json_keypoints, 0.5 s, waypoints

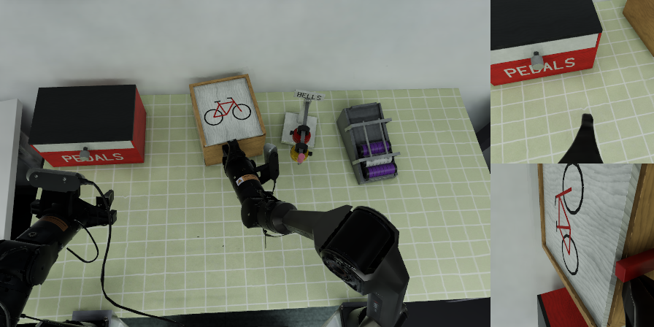R 405 -17 104, 86 28 -43, -41 -12 -90, 0. L 253 248 227, 69 -13 -71, -18 -98 0, 59. Camera -1 -7 909, 41 -6 -91, -5 -100 4
{"right": {"points": [301.4, -49.7, 155.2, 408.9, -15.4, 113.2, 400.7, -17.8, 95.1]}, "left": {"points": [170.0, 263.3, 312.0, 246.1, 208.5, 227.3, 260.6, 286.6, 227.0]}}

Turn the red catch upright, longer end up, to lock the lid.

{"right": {"points": [305.6, -60.4, 154.2, 412.4, -25.5, 111.1, 404.2, -28.1, 93.1]}, "left": {"points": [170.7, 263.0, 313.1, 246.1, 208.0, 227.7, 260.9, 286.9, 227.7]}}
